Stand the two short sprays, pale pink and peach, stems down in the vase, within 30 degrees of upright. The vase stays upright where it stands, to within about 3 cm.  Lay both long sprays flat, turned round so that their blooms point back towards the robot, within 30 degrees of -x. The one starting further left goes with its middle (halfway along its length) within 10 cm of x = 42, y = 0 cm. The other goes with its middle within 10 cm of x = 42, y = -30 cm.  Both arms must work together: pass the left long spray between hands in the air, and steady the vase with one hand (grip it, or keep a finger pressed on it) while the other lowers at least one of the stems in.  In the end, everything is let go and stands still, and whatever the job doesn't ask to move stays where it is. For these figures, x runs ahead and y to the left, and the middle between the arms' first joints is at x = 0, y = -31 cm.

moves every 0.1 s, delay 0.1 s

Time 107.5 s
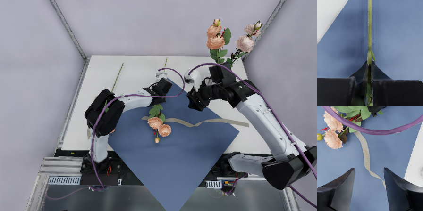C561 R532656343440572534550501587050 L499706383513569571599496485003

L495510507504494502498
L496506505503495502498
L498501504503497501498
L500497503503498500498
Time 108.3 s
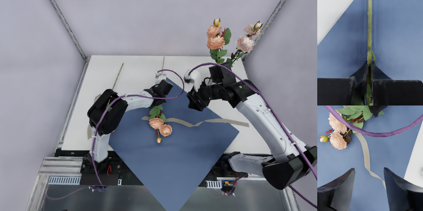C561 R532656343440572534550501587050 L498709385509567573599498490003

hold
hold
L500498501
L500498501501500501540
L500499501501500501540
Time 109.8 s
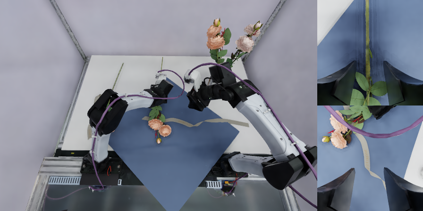C561 R532656343440572534550501587050 L497709384507568573600500490044

L498430500503500498500
L484429491503500498500
L469438480
L454442470
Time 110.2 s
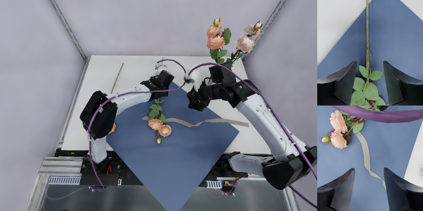C561 R532656343440572534550501587050 L498691385509566575599497490044

L446442465
L455461473498500503500
L470481483497501503500
L486500490495502504500
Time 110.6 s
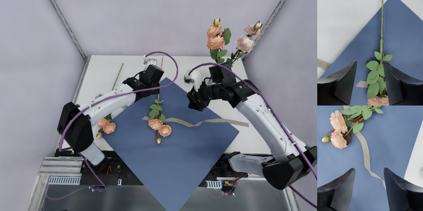C561 R532656343440572534550501587050 L487673377509563577600495492044

L491508493495502504500
L493507495496502503500
L494505496496502502500
L494505496497502502500
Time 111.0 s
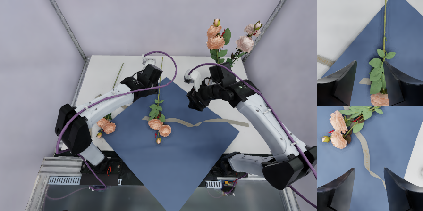C561 R532656343440572534550501587050 L485672376508564576600497492044

L495505496497502502500
L495504497497502502500
L495503497497502502500
L495503497497502502500
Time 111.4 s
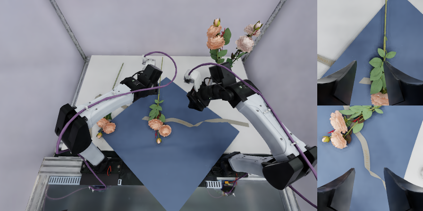C561 R532656343440572534550501587050 L485673376508565576600497492044

L495503497497502502500
L495503498497502502500
L496503498497502501500
L496502498
L497501499
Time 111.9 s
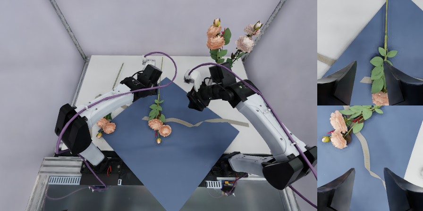C561 R532656343440572534550501587050 L485673376508566575600498491044

L497501499
L497501499
L497501499
L497501499
L497501499
L497501499
L497501499
L497500500
L498500500
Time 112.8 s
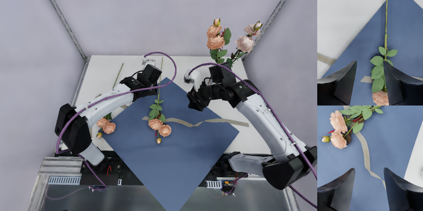C561 R532656343440572534550501587050 L484674375509566574600498491044

hold
hold
hold
hold
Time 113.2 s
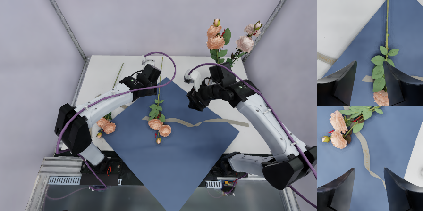C561 R532656343440572534550501587050 L484674375509567574599498490044

hold
hold
hold
hold
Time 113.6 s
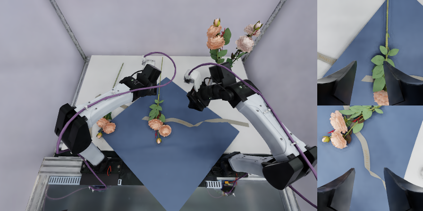C561 R532656343440572534550501587050 L484674375509567574599498490044

hold
hold
hold
hold
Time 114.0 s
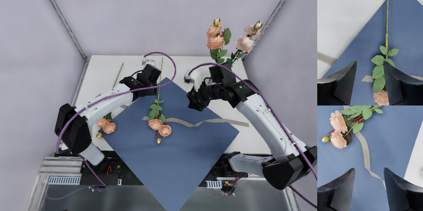C561 R532656343440572534550501587050 L484674375509567574599498490044

hold
hold
hold
hold
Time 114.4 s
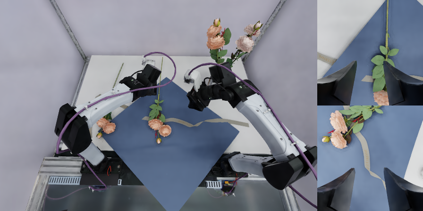C561 R532656343440572534550501587050 L484674375509567574599498490044

done
